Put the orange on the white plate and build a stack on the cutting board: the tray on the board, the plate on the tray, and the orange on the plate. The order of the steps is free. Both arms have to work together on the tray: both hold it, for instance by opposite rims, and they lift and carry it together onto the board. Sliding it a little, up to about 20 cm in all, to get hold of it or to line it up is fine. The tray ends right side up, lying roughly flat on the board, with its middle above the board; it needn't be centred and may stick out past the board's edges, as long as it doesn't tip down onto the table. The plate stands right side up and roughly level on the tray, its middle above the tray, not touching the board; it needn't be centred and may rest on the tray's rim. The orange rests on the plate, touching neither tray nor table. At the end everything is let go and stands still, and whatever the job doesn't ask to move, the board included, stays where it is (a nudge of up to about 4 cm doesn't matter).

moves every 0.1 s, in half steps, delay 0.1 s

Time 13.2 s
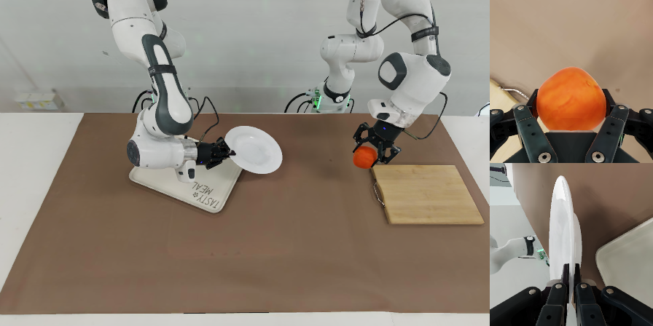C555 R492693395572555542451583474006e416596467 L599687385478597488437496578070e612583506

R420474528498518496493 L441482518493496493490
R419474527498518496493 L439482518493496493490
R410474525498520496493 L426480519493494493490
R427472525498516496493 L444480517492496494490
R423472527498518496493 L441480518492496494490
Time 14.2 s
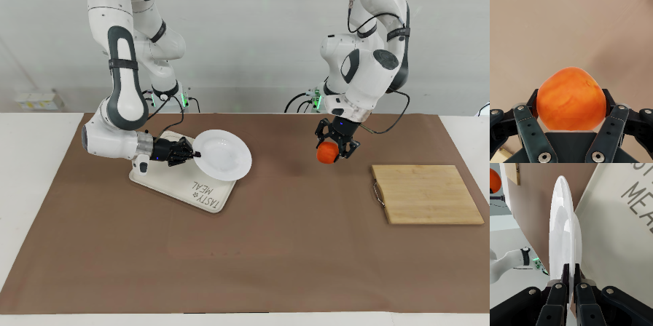C555 R462695393578557527446582484006e408591476 L570687390479597487433496574070e608583508

R416472527498520496493 L428484513492494494490
R433472527496516495493 L444484510492496494490
R430472527496518495493 L439484507492496494490
R426474529496518495493 L436486502493496495490
R416474527498520496493 L422486500493494495490
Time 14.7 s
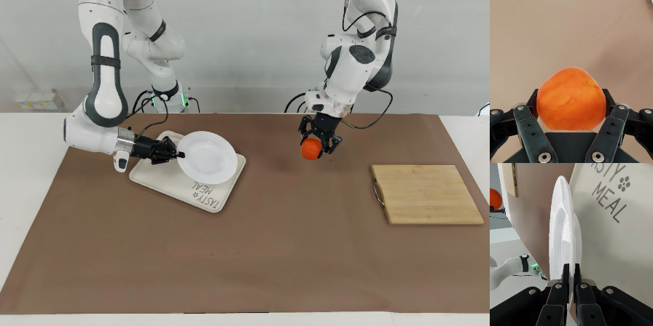C555 R448695393580557518444582489006e405589479 L557687393481597486431497572070e606583508

R435474528496516495493 L437486496493496495490
R441472530496514495493 L432488492493496495490
R447472531496512495493 L426488491495496497490
R445472530498512496493 L414490491495496497490
R458472532498510496493 L430490488494496498490
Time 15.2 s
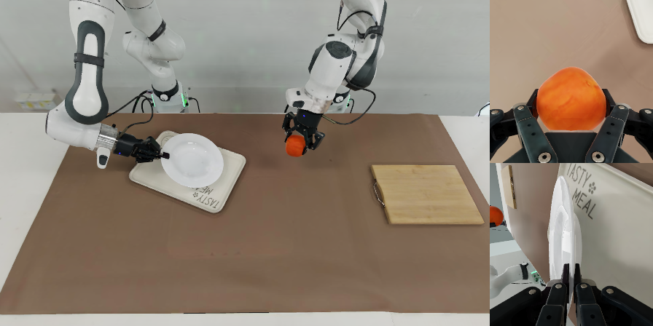C555 R435695392581558510443582494006e403588481 L543686396482597485428497570070e604583507

R475472533498506496493 L426490488494496498490
R491470535 L423490488494496498490
R499470536 L412488490492496497490
R502470536 L427486489494498498490
R502472533 L425488489494496498490
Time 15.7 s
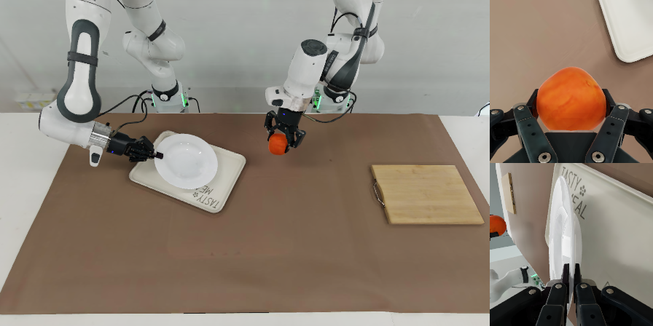C555 R431695392581558507442582497006e402588482 L530687398483597485426498568070e602584503

R500474524 L421488487494496498490
R498480513 L410488489494494498490
R498488503 L427488489494496498490
L422488490
R499504494 L420488489495496497490
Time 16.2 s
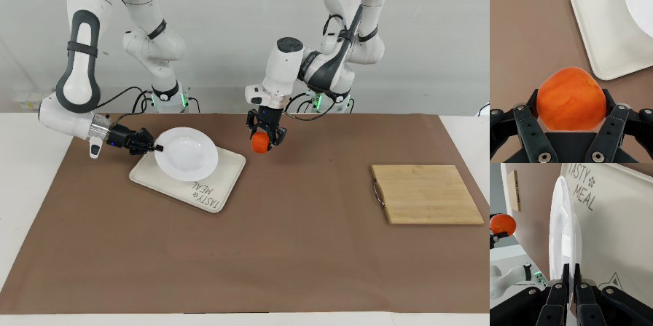C555 R431691397582556506444583495006e402586488 L515687399483597484424498565070e598586496

R499508494 L411488492495496497490
R500508493 L428488492
R500508493 L424488494497496498490
R500508493 L422488493
R500506493 L412486493497494498490
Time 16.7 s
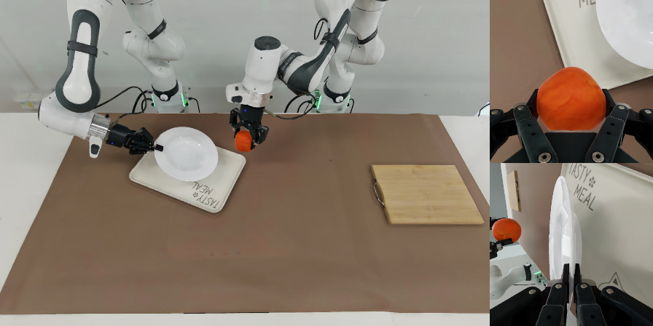C555 R431691397582556506444583495006e402586488 L500687401484597483423498563070e594588489

R500504493 L428486492
R500502493 L424488491
R500500493 L420488489495496497490
R501498496 L409486491495494497490
R502498497 L426486491495496497490
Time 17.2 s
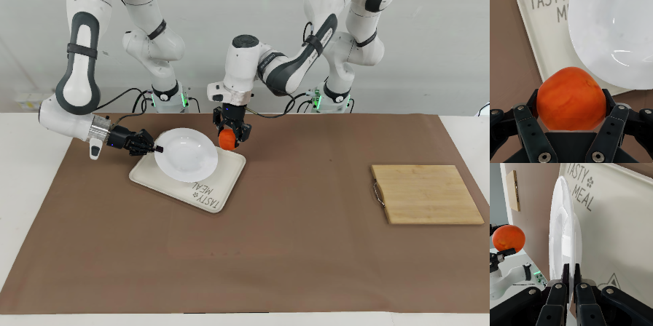C555 R431692396582556507444583496006e402586487 L486687402484597483421498561070e589592483

L424486491497496498490
L423488488495496497490
L421486487495494497490
L427486486494494498490
L435486485494496498490
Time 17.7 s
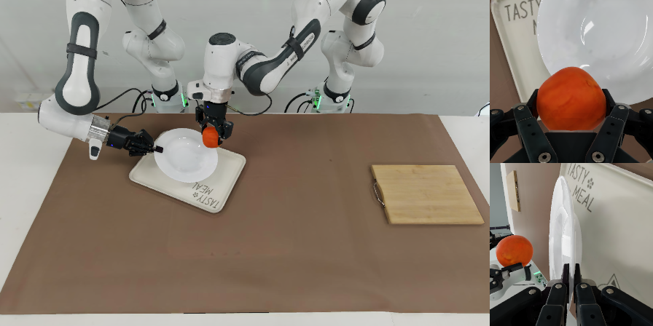C555 R431692396582556507444583495006e402586487 L472687405485597483420498559070e582597477

L449486482492496497490
L460486480492496497490
L468484480492496497490
L473484479492496497490
L478482480492496497490
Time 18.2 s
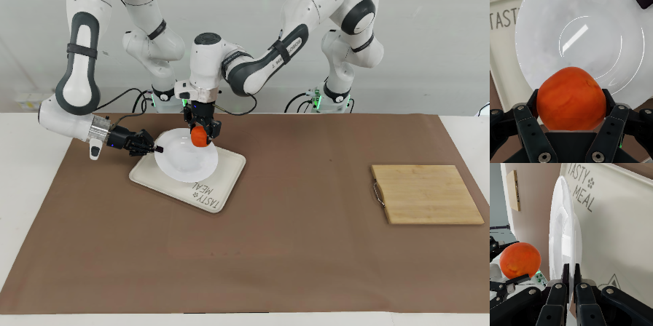C555 R431692396582556507444583495006e402586487 L463688406485597484419497558070e577602474

L478482480492498497490
L478482482492498497490
L479484481492498497490
L486484481492498497490
L492484480491498496490
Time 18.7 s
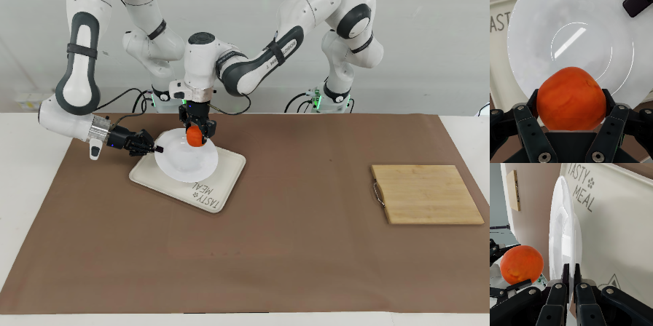C555 R431692396582556507444583495006e402586487 L459688406485597484418497558070e574604473

L496484481491498496490
L498482482491498496490
L498482482492498497490
L501482481492498497490
L499486484494498498490
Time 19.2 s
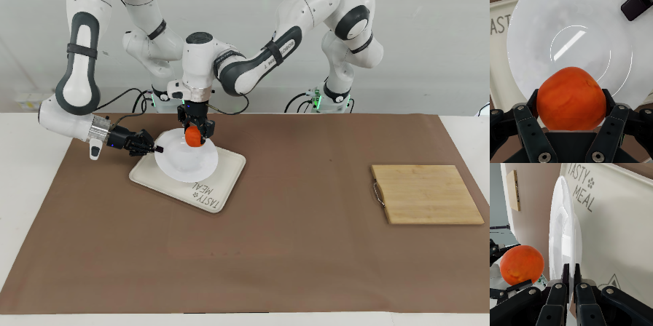C555 R431692396582556507444583495006e402586487 L458687405485597482418498557070e573605472

L500492490
L498498496
hold
hold
hold
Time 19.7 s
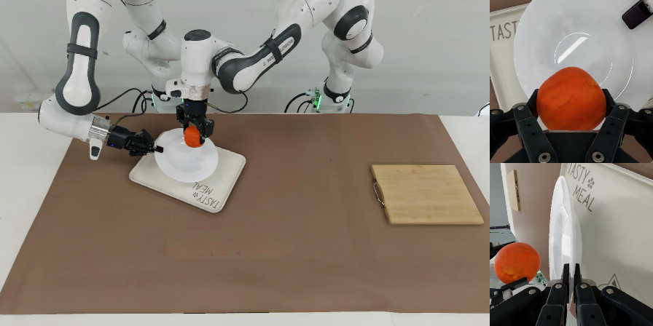C555 R431692396582556507444583495006e402586487 L458686404486597480418500557070e573605472

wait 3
R500516500 L491516492
R500534500 L481532485
R500552500 L470552477
R501566498 L458566473
R497570498 L450574470
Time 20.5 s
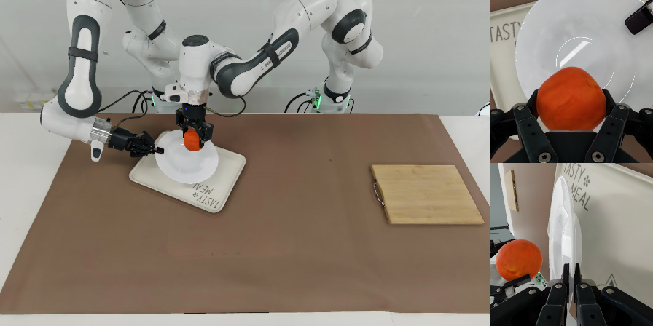C555 R431695396582556507444583497006e402587485 L457690402487597480418501557070e570608471

R493568495 L448576469
R489564495 L454568471
R485558494 L463560477
R483554493 L474550482
R482556495 L482542488
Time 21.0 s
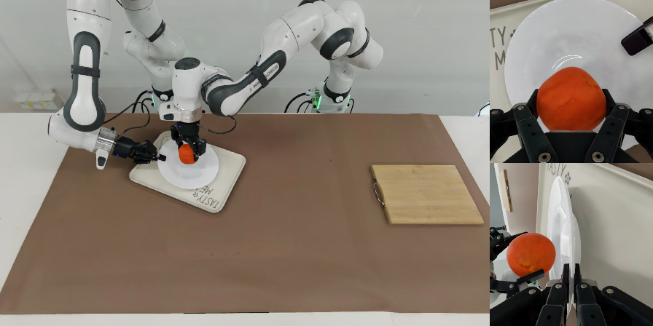C555 R430705396583556507444583497007e401590479 L451704398488597481418501557070e564618466

R483554493 L487528491
R485554494 L490522493
R487552494 L492518494
R489550495498496503492 L492520494
R489550495497496505492 L493524495
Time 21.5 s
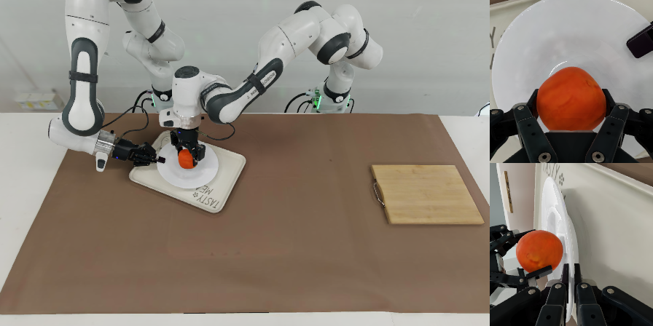C555 R429708396584554506446584497007e400591476 L450710397488597481418501557070e562621465

R491548496497496505492 L493520495
R491544496497496505492 L493524495
R493542495497496505491 L493530495
R493540495497496505491 L495530497
R493538495497496505514 L495528497
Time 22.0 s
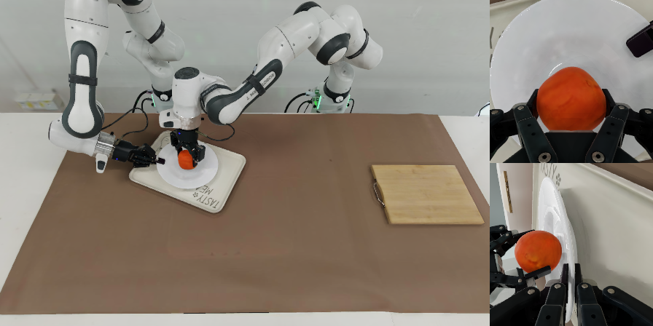C555 R428710396584554506446584497008e400592475 L450711397488597480418501557070e562622465

R495536497497496505507 L495528497
R495534497498498506507 L495526497
R498524499 L497522498
R502504501 L497514498
R504490501 L498510499
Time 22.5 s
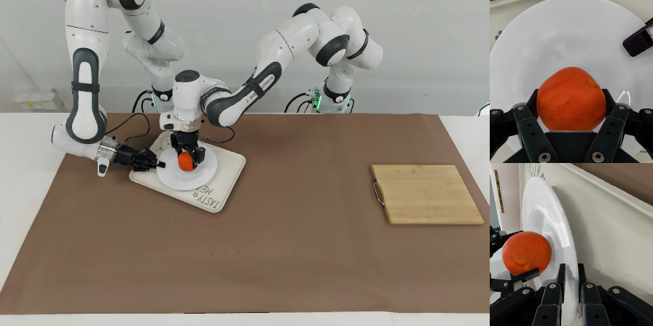C555 R427716396582556506444583496015e399593472 L449713397487597480418501557070e561623464

R504484501 L498508499
R503484502 L498508499
R504486505 L499508502
R504488508 L499508502
R503488509 L501508503
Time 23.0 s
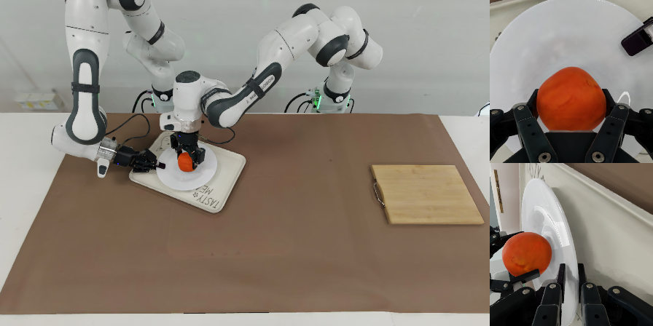C555 R427716395582557506443582495015e399593471 L449713396487597480418500557070e561623464

R503488509 L501508503
R503490509501498498511 L501508503
R503490509501500498511 L501508503
R502492508501500498510 L501508503
R497498505 L501508503
R497502505 L501508503
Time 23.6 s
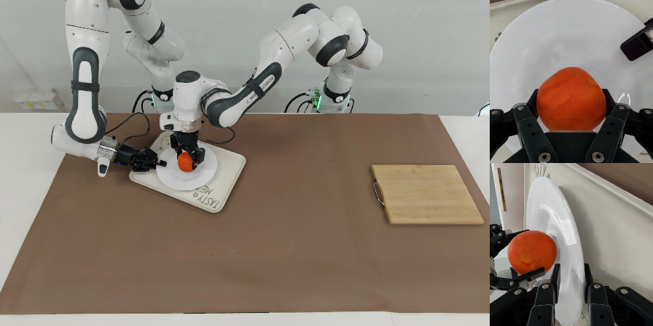C555 R428714395583556507445583495027e400593472 L449713396486597480418500557070e561623464

R495502504 L501508503
R496502502 L501508503
L502508501
L502508501
L502508501
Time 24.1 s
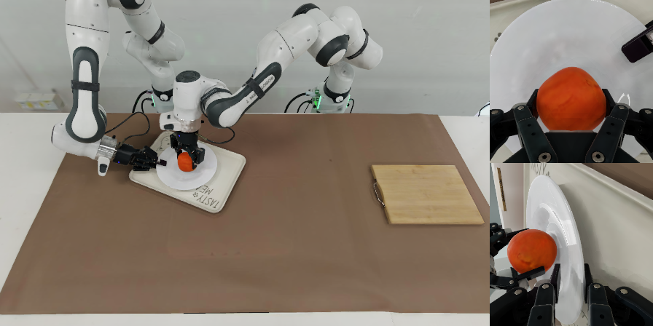C555 R428714396583556507445583495026e400593473 L449713396486597480418500557070e561623464

L502508501500500500517
L502508501500500500517
L502510501500500500517
R497502498 L502508501500500500515
R497504498 L503500502
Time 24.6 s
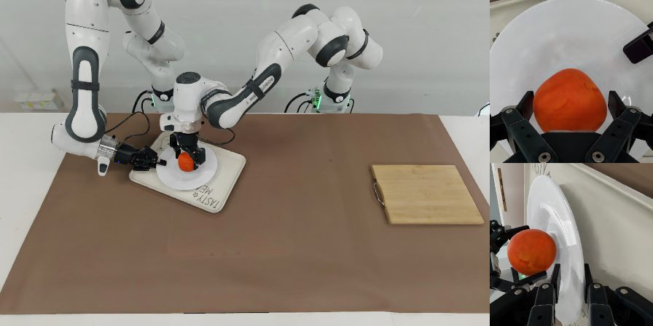C555 R428714396583555507445583495026e400593473 L449715396486597480418500557086e561623464

R497504498 L503490502
R497506498 L503484502
R497506498 L503484502
R497506498 L503484502
R497506498 L503488502
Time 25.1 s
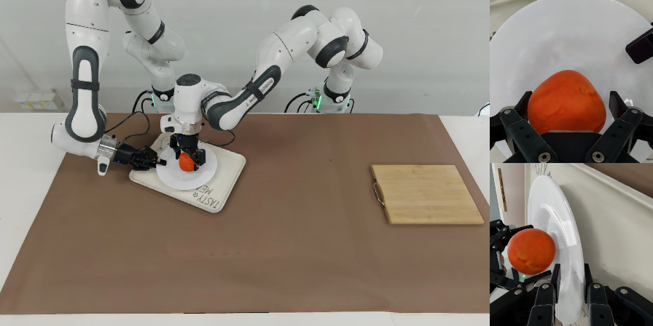C555 R428714396583555507445583496026e400593473 L449716396486597480418500557087e561624464

R497506498 L505492503
R497506498 L507498505
R497504498 L507502505
R497504498 L507504505
R499504497 L504502505
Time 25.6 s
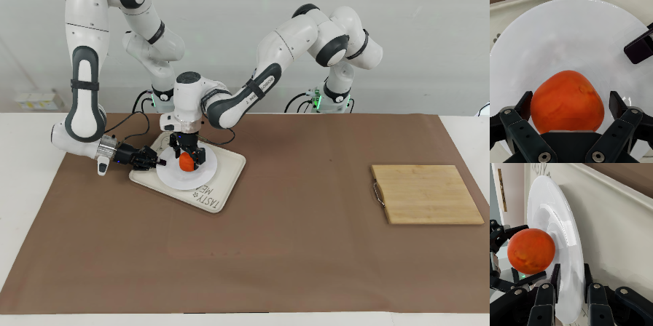C555 R428714396583555507445583496026e400593473 L449714396486597479418500557087e561623464

R499504497 L502502504
R501504498
hold
hold
hold
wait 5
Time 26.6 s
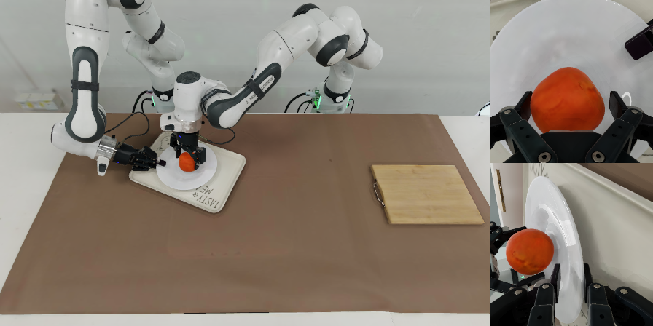C555 R428715396583556506444583496026e399593473 L449714397486597480418500557087e561623464

hold
R487496498 L502476504
R473492496 L506452509
R457480495 L513426514
R444468493 L518410520
R447464495 L521422519
R451464498502500501500 L546450517512496504488
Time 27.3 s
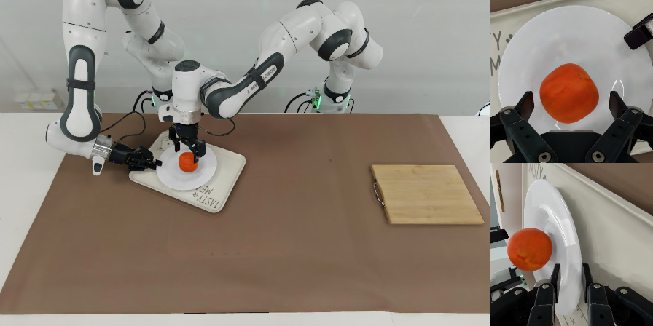C555 R423713395582557506444582495026e399593473 L450704398487597478418502557087e564618466

R453466502507502505500 L571476513519494508488
R458466505507504507500 L582494508522492510489
R462466506511506512500 L593502503524494511487
R467468509512510518500 L593504503523494513489
R469470510513512523500 L589504505521496515488
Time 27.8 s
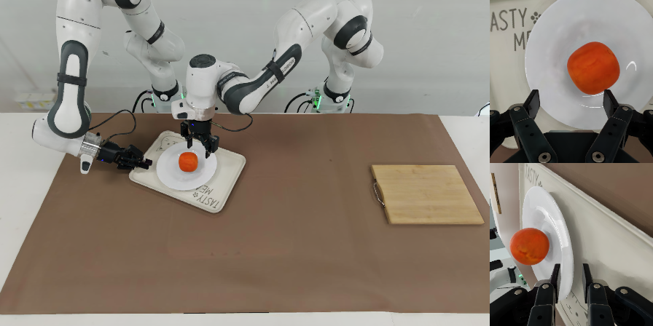C555 R416710394580560507440580499026e397592474 L463699399486598487414494551071e573609467

R469474510513514526500 L589502505520494516486
R470478511514516529500 L589500505520494516488
R474482513512516528500 L587498504520494516488
R474484516513516531500 L587500501520494516486
R473486518513516531500 L585504500519494518488
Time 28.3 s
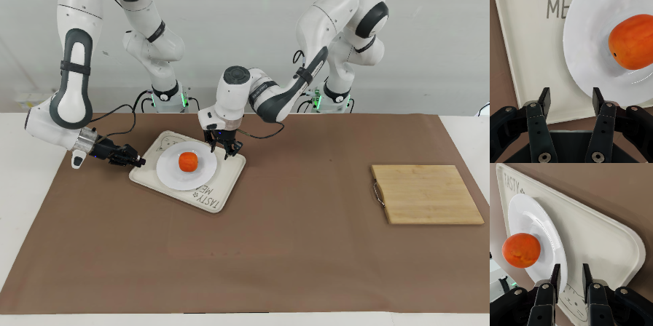C555 R410708393569572507428569510026e399590479 L481701399480598501412482544052e585601469

R476486517512516528500 L576506499517494517488
R473486518513518531500 L567522498513494516489
R473490518514518532500 L556530497509496516492
R479490517511514527500 L531526497504498512492
R481492516510514524500 L519528496502500511494
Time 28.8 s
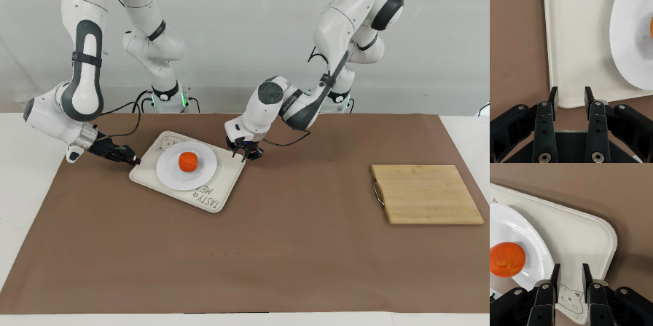C555 R405707394555583509418552523026e401588484 L498706399475596511411472536033e592598470

R481494516510514524500 L508522496500500510495
R480496515510514524500 L503520492499500512495
R487496515506510519500 L497512491499500512500
R488500514504508512500 L492504487499500512500
R488504514503506509500 L486496485498502511500
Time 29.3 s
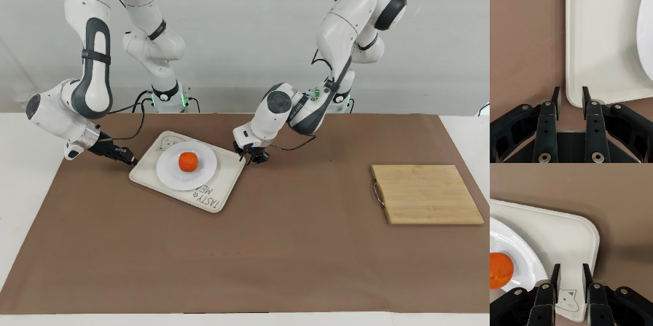C555 R402708394544589512413539531026e402587485 L503712401474596513411471535027e594598470

R485508514502506508500 L481492485498502511500
R484510513502506508500 L481490485498502511500
R484512513502506508500 L481490485498502511500
R484514513502506508500 L485492487499502509500
R485512511503506507500 L488494489498500506500
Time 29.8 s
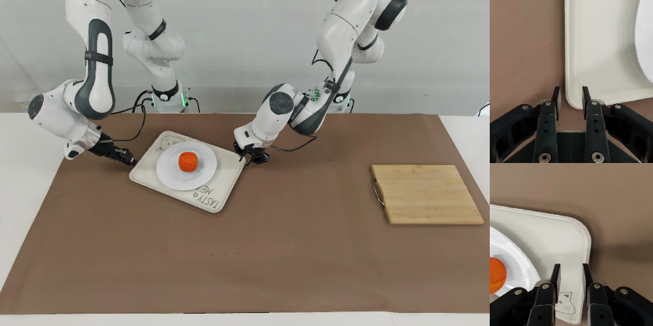C555 R400710395541590512413535533026e402587485 L502712400472595513412469535027e594598469

R489508509503504507500 L490498493
R490504508 L493500495
R491502506 L494500498
R494502505 L497502498
R494502505 L497502498
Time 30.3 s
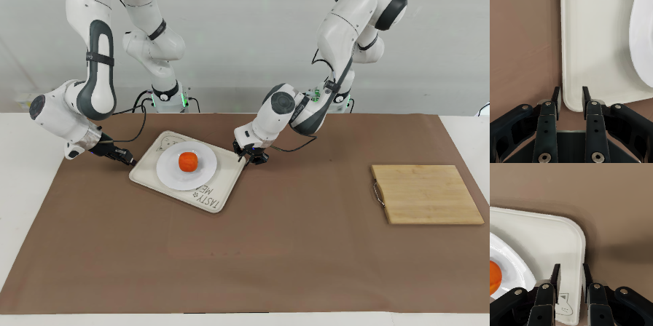C555 R399711396540591513412533535026e402587485 L501711399470595512412468536027e594598469

R495502504 L497502498
R497500505 L497502498
R498500503
hold
hold
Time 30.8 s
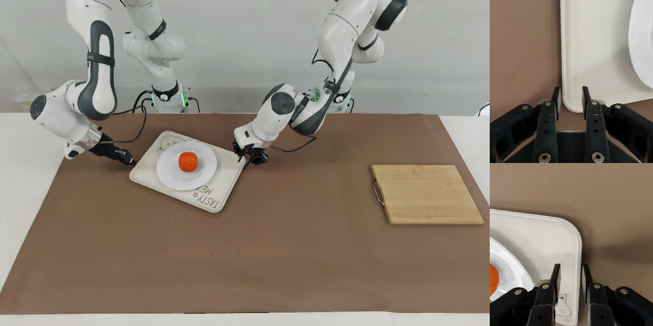C555 R398712396538591513412532536026e402587485 L501711399470595512412468536027e594598469

R501496503
R502496501
R502496501
R502496501
R501496503
R501496503
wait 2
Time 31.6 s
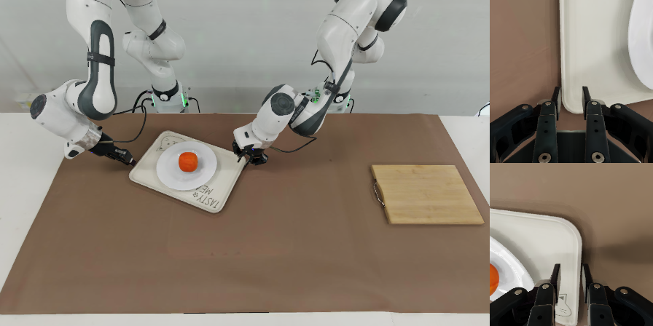C555 R398711396538591512412532536026e402587485 L500712399470594512412467535027e594598469

hold
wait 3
R499514497 L502514501
R499526497 L502526501
R499528497 L502528501
R501534496 L501534498
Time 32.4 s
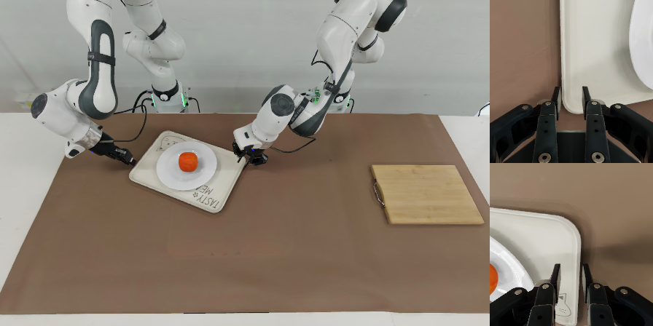C555 R398712397538592512412532536026e402587486 L500713399470594513412467535027e594598468

R503534492 L501534498
R502536489 L502532497
R504532488 L504526498
R502530487 L504522498
R502528487 L505520496
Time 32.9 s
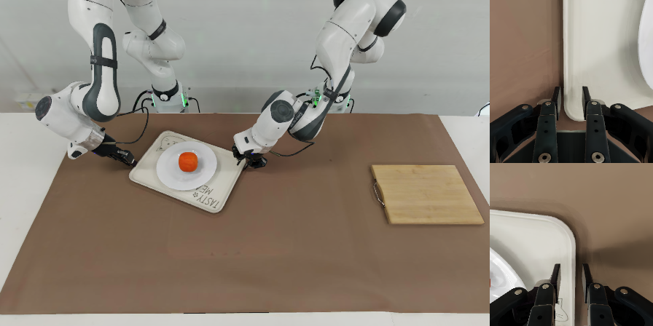C555 R398715398537592512412531536026e402587485 L500717399469594514413466534027e594600466

R505528486 L507520497
R505528486 L507522497
R505528486499498494500 L507524497495502497500
R505528486499498494500 L507524497495502497500
R506526485497498493500 L508522498495502497500
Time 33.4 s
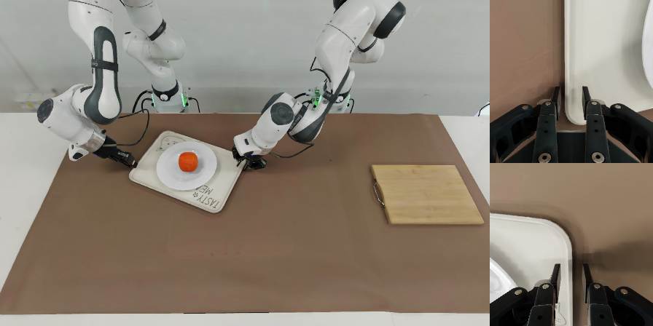C555 R398717398537592513412530537026e402588483 L500719399468594514413465534027e594601465

R506522485497498493500 L508518498495502497500
R506518485497498493500 L508514498495502497500
R507516486497498493500 L508512498493502495500
R509514484497498493500 L508510498493502495500
R509514484497498493500 L508510498495502494500
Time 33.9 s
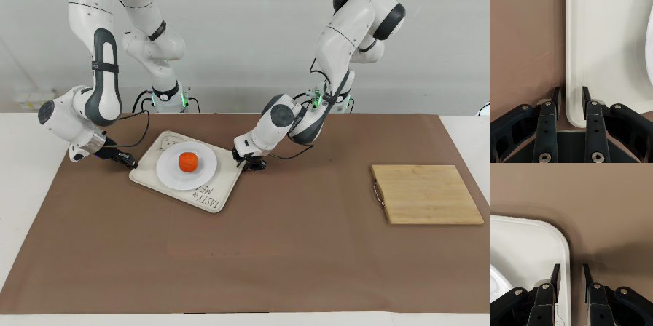C555 R397719398536592513412530537026e402588483 L500720399468594514413465534027e594602464

R506514485496498495500 L507508500
R505510486 L507508500
R501504488 L507508500
R501502491 L507508500
R501502496 L507506500
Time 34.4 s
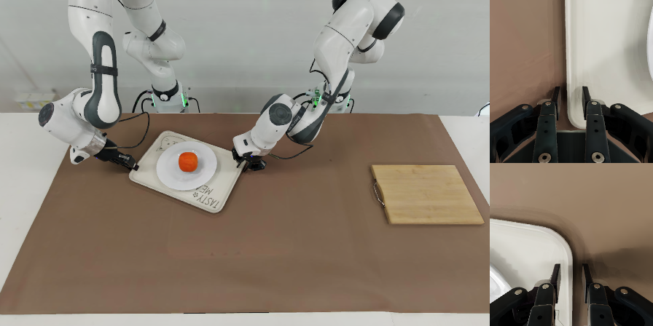C555 R398720396539592512412532535026e402589481 L500720398469594513413467537027e593601464

L507508500
L507508500
L507508500
L507508500
L507506500
L507508500
L507506500
L507508500
L507508500
